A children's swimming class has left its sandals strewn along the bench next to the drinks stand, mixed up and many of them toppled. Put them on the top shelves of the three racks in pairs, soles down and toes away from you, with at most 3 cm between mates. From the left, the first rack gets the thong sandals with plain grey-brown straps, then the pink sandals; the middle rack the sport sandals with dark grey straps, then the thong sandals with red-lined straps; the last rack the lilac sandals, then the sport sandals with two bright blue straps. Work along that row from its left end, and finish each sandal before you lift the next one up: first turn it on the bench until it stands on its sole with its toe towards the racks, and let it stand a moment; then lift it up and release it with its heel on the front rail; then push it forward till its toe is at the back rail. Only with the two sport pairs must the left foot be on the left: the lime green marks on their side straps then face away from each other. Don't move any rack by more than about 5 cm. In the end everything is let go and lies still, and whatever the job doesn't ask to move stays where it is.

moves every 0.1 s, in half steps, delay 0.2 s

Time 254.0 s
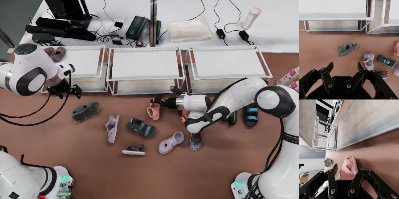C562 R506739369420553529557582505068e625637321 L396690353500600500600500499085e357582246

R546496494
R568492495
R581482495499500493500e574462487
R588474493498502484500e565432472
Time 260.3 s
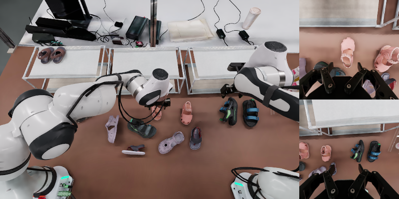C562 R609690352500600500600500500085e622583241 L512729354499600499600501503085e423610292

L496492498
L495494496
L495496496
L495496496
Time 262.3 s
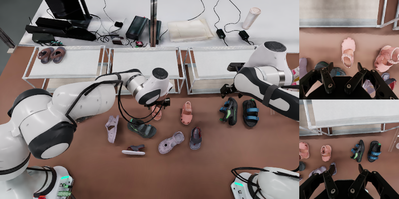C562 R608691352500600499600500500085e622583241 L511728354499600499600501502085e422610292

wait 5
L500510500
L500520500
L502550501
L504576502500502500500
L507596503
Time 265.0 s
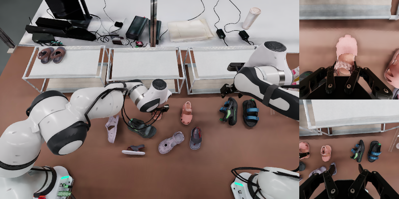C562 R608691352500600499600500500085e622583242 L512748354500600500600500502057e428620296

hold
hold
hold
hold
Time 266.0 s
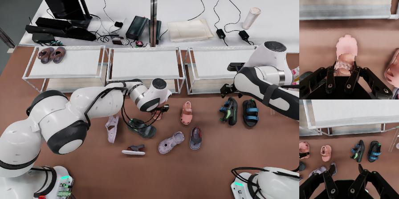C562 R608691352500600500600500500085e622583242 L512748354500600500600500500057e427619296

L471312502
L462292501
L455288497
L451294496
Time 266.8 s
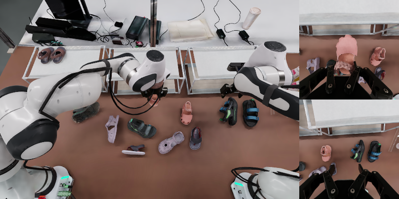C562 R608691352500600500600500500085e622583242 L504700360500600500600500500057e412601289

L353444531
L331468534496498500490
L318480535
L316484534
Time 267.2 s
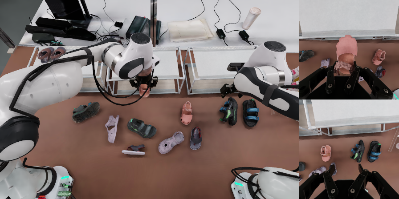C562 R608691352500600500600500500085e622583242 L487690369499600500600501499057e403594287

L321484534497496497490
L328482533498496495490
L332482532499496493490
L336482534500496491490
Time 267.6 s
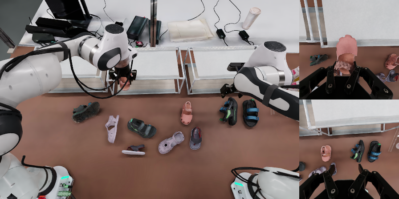C562 R609691352500600500600500500085e622583242 L459691379496600498600504499057e394590286

L339484536500496491490
L341484538500496491490
L342484539500496491490
L344484540500496491490
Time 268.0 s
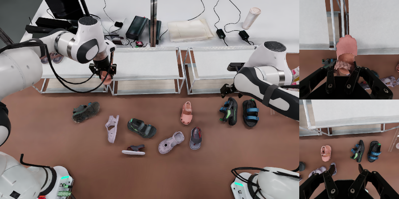C562 R609691352500600500600500500085e622583242 L432690389496600496600504499057e387588286

L346484541500496491490
L350486540500496491490
L364490540500496491490
L376494541499496493490
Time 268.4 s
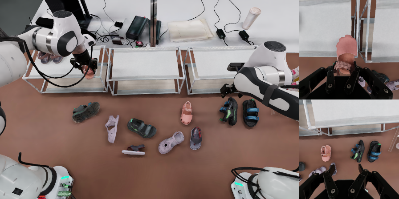C562 R609691352500600500600500500085e622583242 L405690397497600496600503499057e382588288

L401502539499496493490
L418508540501498494490
L443512534500498496490
L461512529500498496490
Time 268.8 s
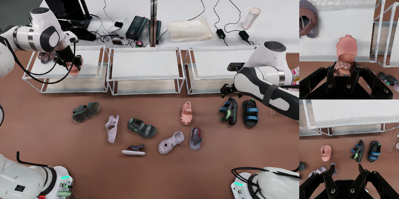C562 R609691352500600500600500500085e622583242 L385691403498600495600502500057e378589291

L480506524501496494490
L492498518502496495490
L500492515502496495490
L504486511503496493490
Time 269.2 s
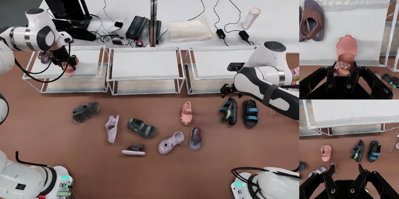C562 R609691352500600500600500500085e622583242 L379695405497600494600503499057e377591295

L507484510505496494490
L506484507503496493490
L506484507504496495490
L506486505504496495490
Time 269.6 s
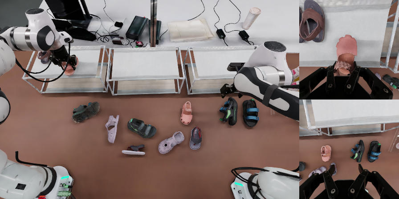C562 R609691352500600500600500500085e622583242 L379695406498600494600502499057e377591295

L505486504504498495490
L506490501
L505492498
L504494495
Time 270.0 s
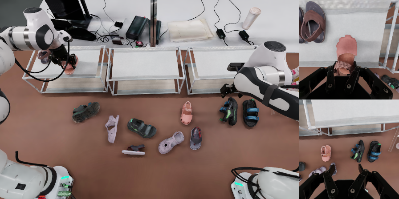C562 R609691352500600500600500500085e622583242 L379694407500600495600500501057e377591295

L505496494
L502496495
L501498494
L499502493
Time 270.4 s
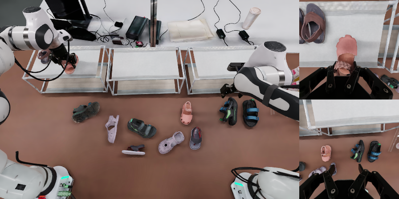C562 R609691352500600500600500500085e622583242 L380693408500600496600500500057e377591295

L499502493
L499504493
L499504493
L500502496
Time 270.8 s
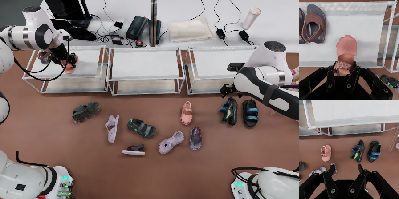C562 R609691352500600500600500500085e622583242 L380693407500600496600500500057e377591295

hold
hold
hold
hold
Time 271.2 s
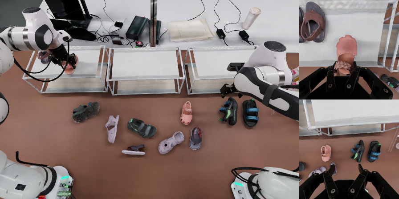C562 R609691352500600500600500500085e622583242 L379693406500600495600500500057e377591294

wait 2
L500504500
L503508499499498502490
L503516497
L503524497499496502490
L503528497
L503532499
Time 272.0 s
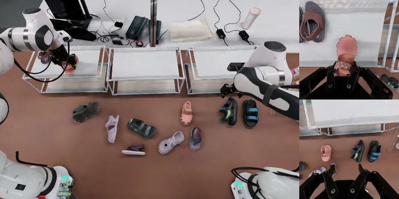C562 R609691352500600500600500500085e622583242 L380695406500600496600500500057e377591294

L504526502
L502522505
L503516508
L503512508
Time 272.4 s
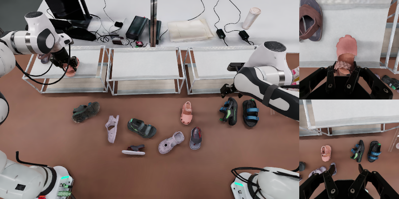C562 R609691352500600500600500500085e622583242 L380698405500600496600500501057e377591294

L503510508500494500523
L503510508500494500523
L503510508498496499523
L503508508497496501517
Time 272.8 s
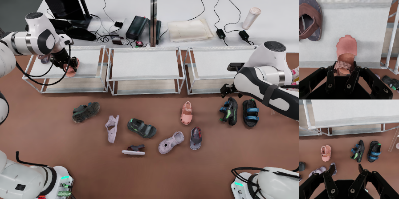C562 R609691352500600500600500500085e622583242 L380698405500600496600500501062e378591294

L503508508
L503508508
L502504510
L502500510
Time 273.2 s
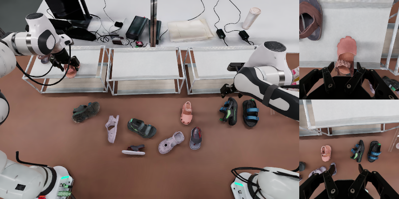C562 R609691352500600500600500500085e622583242 L380699405500600495600500503080e378591295

L500498509
L500496504
hold
L498498495
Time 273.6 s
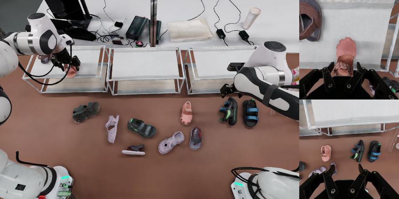C562 R609691352500600500600500500085e622583242 L380700407500600496600500503080e378592296

L497496481503500499500
L499496469509502500500
L499490434520502500500
L498486401530504500500
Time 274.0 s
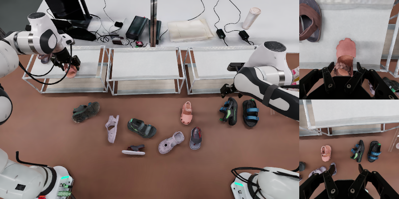C562 R609691352500600500600500500085e622583242 L380700406500600495600500503080e378591294

L499482385535506500500
L502478383535508500500
L505480406533508499492
L506486433530508500492
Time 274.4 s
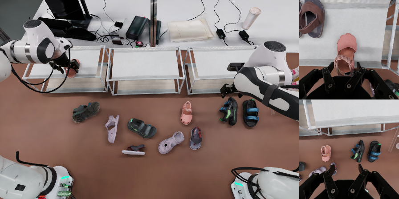C562 R609691352500600500600500500085e622583242 L380699399500600509600500502080e375586284

L507494455526506501477
L507500470523506502484
L506502476521506503470
L505500478519506502484
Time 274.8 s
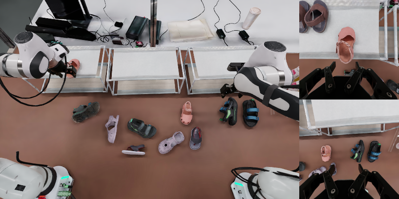C562 R609691352500600500600500500085e622583242 L380697393501598521600499501057e371582272

L507496490517506501478
L506494501515506500492
L505494524511504500492
L503496543508504501500
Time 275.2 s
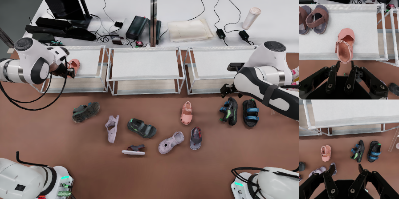C562 R609691352500600500600500500085e622583242 L381698395501596527600499500034e371582271

L502502569505504502500
L501508590505504502500
L501516606504506502500
L499518611502506501500
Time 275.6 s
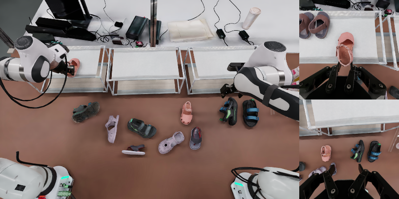C562 R609691352500600500600500500085e622583242 L381696401501595530600499501033e372583276

L497516610501506503500
L492512606501506503500
L492506591499506502500
L493502576499506502500
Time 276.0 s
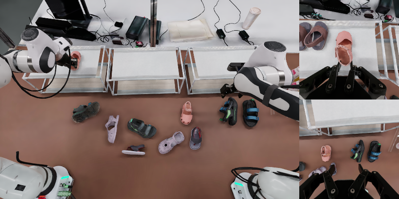C562 R609691352500600500600500500085e622583242 L381698416501595531600499500033e376587287

L494500552
L496498533
L499498517
L499498506
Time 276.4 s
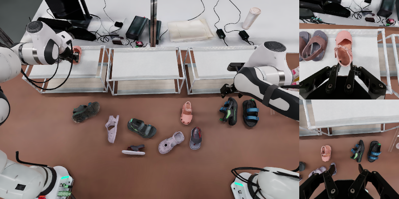C562 R609691352500600500600500500085e622583242 L381699426500595530600500500033e378591295

hold
hold
hold
hold
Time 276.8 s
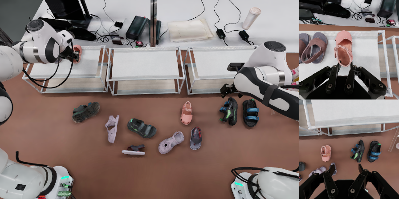C562 R609691352500600500600500500085e622583242 L381699427500595530600500500033e378592296

hold
hold
hold
hold
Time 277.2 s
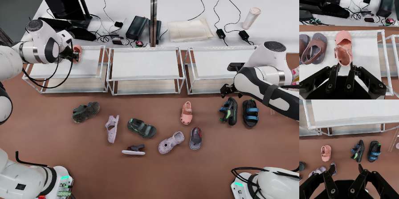C562 R609691352500600500600500500085e622583242 L381699427501595530600500498033e378592297

hold
R496502500502494501500 L500498496
R493504501502486501500 L499498493
R482514501500466500500 L500492480500500500507
R473520501500448500500 L500486470500500500507
R461532504500428500500 L501468444500500500509
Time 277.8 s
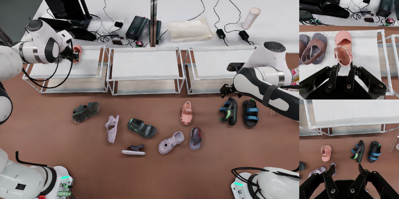C562 R608691352500600500600500504085e622583242 L381699427501595530600500498033e378592296

R451540507499414502500 L501452415
R443548510497406501500 L507446376495500502507
R442552511496402500500 L514446346490498502505
R441554515496400500500 L525462316484496502515
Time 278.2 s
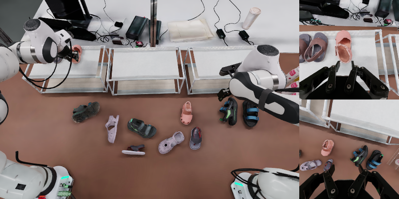C562 R603694352501600502591498541085e622583243 L381694422502595530600499497042e376589290

R441554515495400502500 L534480301479496502510
R441554515495400502500 L536496293477496503520
R441552515495400502500 L535504294476496505510
R440552517495400502500 L533506300476496505519
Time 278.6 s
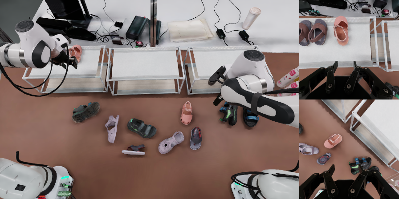C562 R596701353501600502560498580085e623583248 L386689398502598519600498497057e372583274

R438552516495400502500 L531504303476496505509
R437550518496402500500 L525502327480496504516
R435550519496402500500 L520502347485496504507
R435550519495402502500 L511502387491496505508
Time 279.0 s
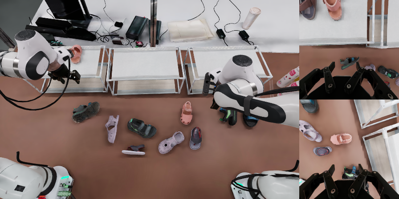C562 R589707353501600502515498599085e624584254 L392690371502600504600498497076e369581259

R435550519495400502500 L505504415494496504500
R435552519495400502500 L500504447498496504500
R435552519495402502500 L495504467500496504500
R433554518493402501500 L496504479502494505500
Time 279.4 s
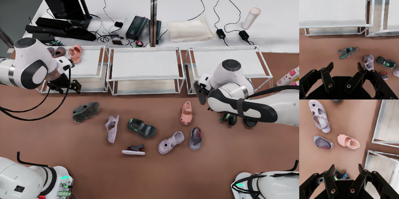C562 R581713355501600503465498594085e624585261 L395689358502600499600498497085e366581250

R433554518494402499500 L497504483502494505500
R433554518494402499500 L497504483503496503500
R433554518495402502500 L494504484
R440550517495414502500 L493502486
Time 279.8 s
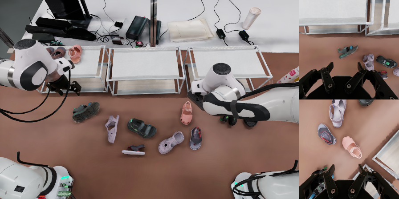C562 R574719356501600502425499566085e623587268 L395690357502600499600498498085e366581248

R446546518495424502500 L495500491
R458538516495442502500 L497498497
R466530513495458502500
R475524513495474502500 L498500505
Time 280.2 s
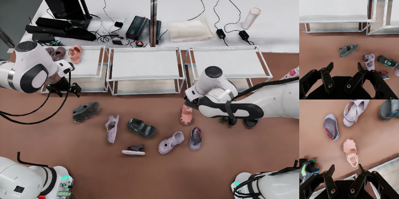C562 R567724357501600502405500532085e623589274 L394690355500600499600500499085e365581247

R480518511496484500500 L499502508
R485514509496490500500 L501504507
R486514507496492500500 L502504505
R487514505495494502500 L500504504
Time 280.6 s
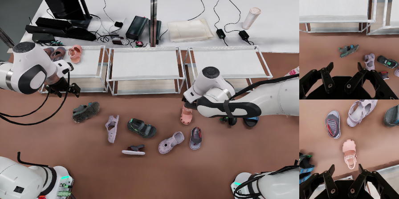C562 R566725358501600502403500523085e623590277 L394689355500600500600500499085e364581246

R489514506495494502500 L500502504
R489514506496496500500 L500502504
R492510503 L501502503
R497506503 L501502503
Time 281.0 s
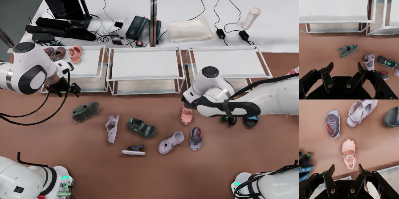C562 R564726358500600501402500521085e623590279 L394690355500600500600500499085e364581246

L501502503
R506498501 L501502503
R507496499 L501502503
R505496498 L501502503
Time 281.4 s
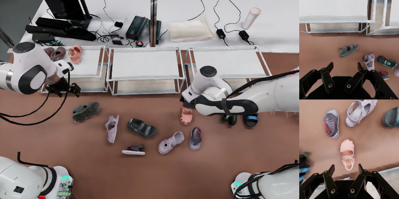C562 R563727359499600500402500521085e623592281 L394690355500600500600500499085e364581246

R505496498
R505496498
R505496498
R503494497
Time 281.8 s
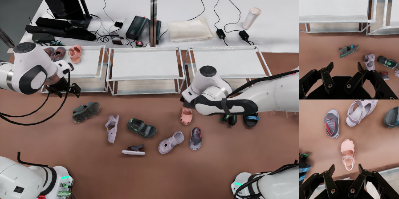C562 R563727359500600500402500521085e623592281 L394690355500600500600500499085e364581246

R503494497
R503494497 L501498503
R503494497
R503496497
R503496497
R502498496
R502500496
R502502496
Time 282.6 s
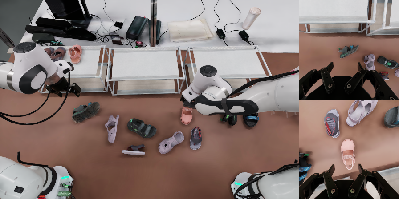C562 R564726359500600500402500521085e623591280 L394690355500600500600500499085e364581246

R502504496
R502502496
hold
hold
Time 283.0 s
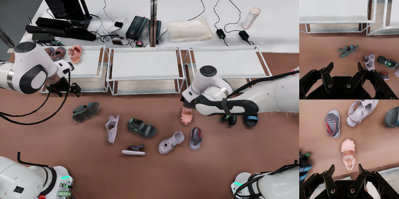C562 R564727358501600500402501520085e623591280 L394690356500600500600500499085e364581247

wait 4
R497506501
R496512500
R495528498501498503500
R491544496
R490568498
